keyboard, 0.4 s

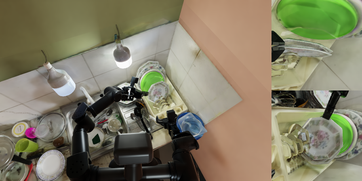R 191 1035 351, -16 58 80, 98 -1 20, 107. L 70 1056 532, 78 56 28, 59 -51 -63, 4. Camera 1194, -1 88 47, 100 2 0

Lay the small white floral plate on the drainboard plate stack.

L> a7 r23 w11 x4
